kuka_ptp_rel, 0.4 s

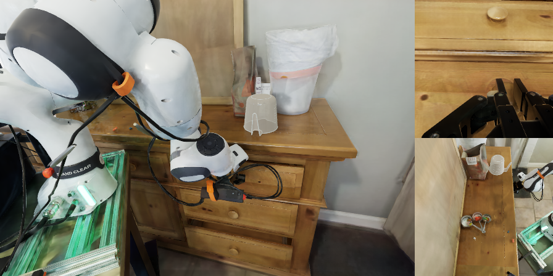R joints -60 59 32 -141 -24 193 -73, 462 -6 -183, 31 45 -84, -83 56 -1, 16. Camera 234 -586 355, 23 85 -47, 95 -31 -10

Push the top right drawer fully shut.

PTP_REL {A1 -1.26, A2 0.16, A3 0.09, A4 -0.31, A5 -0.40, A6 -0.17, A7 -0.86}
GRIP(17.0)
